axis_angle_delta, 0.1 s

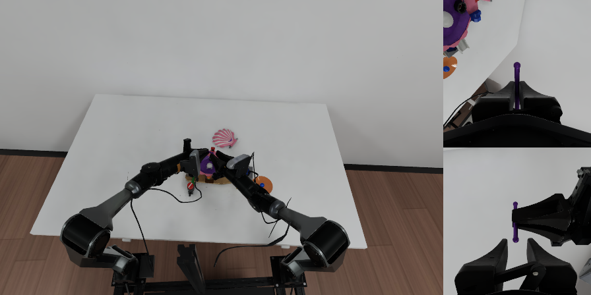R 330 -17 303, 75 67 3, -64 70 32, 23. L 357 25 284, 62 -71 -32, 55 11 83, 5. Camera -156 -22 1053, 57 -2 -82, 1 -100 3

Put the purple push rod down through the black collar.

right position: 0.8 0.7 -0.5; rotation: -0.45 0.87 -0.21 0.7
left rotation: 0.52 -0.54 -0.66 0.1; gripper: 0.1
